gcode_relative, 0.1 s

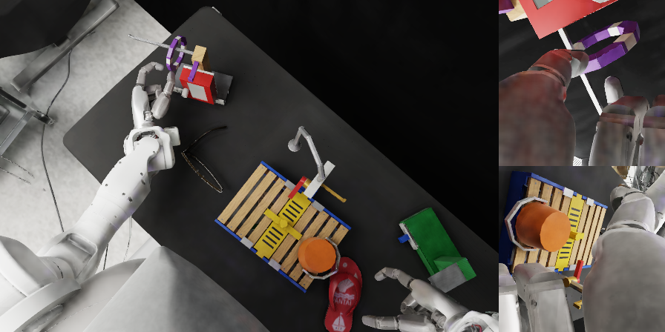R 348 -230 242, -63 37 -69, -76 -8 65, 94, tips -57 -47 198, -57 -158 195, -19 -80 96, 0 -82 92, 20 -87 81. L 434 474 131, 100 7 4, -6 96 -27, 25, tips -42 83 195, -40 115 196, -17 78 100, 1 80 93, 21 83 84. Camera 261 25 998, 15 14 -98, 68 -73 0

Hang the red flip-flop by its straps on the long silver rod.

T1 G91 G1 X0.0 Y0.0 Z0.0 A0.0 B0.0 C0.0 S94.0
T2 G91 G1 X-1.9 Y-0.2 Z0.6 A0.0 B0.0 C0.0 S28.2
